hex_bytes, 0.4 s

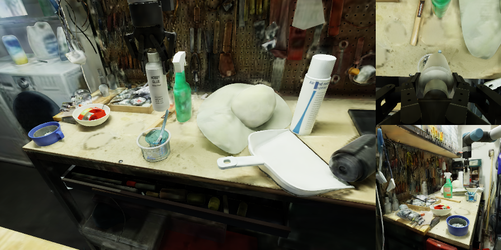R -102 171 550, 0 100 0, 97 0 -24, 48. Camera 443, -4 55 83, 100 7 0

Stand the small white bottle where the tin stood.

9EE2EA975800800800E6F
